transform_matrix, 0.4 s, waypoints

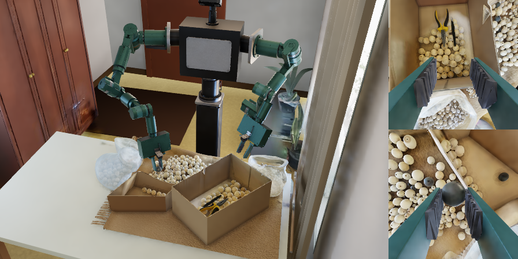R 535 -132 152, 21 16 -97, 74 -68 4, 26. L 465 265 263, 34 -32 -88, -68 -73 1, 40. Camera 1853 384 1335, -80 -20 -56, -24 97 0
right matrix: 0.645 0.736 0.206 0.535 0.719 -0.676 0.161 -0.132 0.258 0.044 -0.965 0.152; gripper: 0.026
left matrix: 0.651 -0.679 0.341 0.465 -0.597 -0.734 -0.324 0.265 0.470 0.007 -0.883 0.263; gripper: 0.040

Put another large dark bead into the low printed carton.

right matrix: 0.807 0.448 0.384 0.591 0.366 -0.891 0.271 -0.134 0.464 -0.078 -0.883 0.186; gripper: 0.000
left matrix: 0.652 -0.681 0.333 0.464 -0.600 -0.733 -0.321 0.265 0.462 0.009 -0.887 0.261
